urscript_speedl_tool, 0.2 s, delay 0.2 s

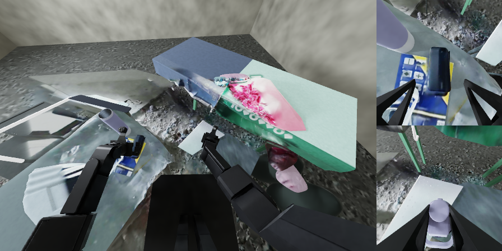R 169 677 310, 28 64 71, 92 1 -38, 37. L -309 572 195, 5 88 47, 100 -1 -9, 98. Base. Camera 790, 1 87 50, 100 -1 0

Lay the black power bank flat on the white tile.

speedl(in_tool([0.000, 0.000, 0.000, 0.00, 0.00, 0.00]), a=5) # right
rq_move(255) # right
speedl(in_tool([0.009, -0.003, 0.023, 0.00, 0.00, 0.00]), a=5) # left
rq_move(0) # left
set_base([0.000, 0.000, 0.00])
